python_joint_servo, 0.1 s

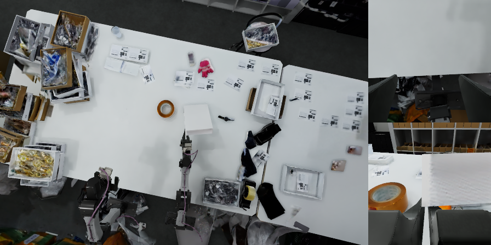R joints 9 143 97 61 -7 3, 676 -104 173, 93 26 26, 27 -96 -1, 4. L joints 11 86 111 -87 6 10, 280 272 307, 48 -2 -88, -2 -100 1, 87. Camera 658 -103 1503, 5 2 -100, 23 -97 0
right.servo_j([0.149, 2.492, 1.690, 1.069, -0.119, 0.050])
right.gripper.move(0.004)
left.servo_j([0.191, 1.501, 1.941, -1.518, 0.112, 0.181])
left.gripper.move(0.087)

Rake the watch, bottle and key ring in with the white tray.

right.servo_j([0.171, 2.266, 1.438, 1.023, -0.072, 0.016])
right.gripper.move(0.000)
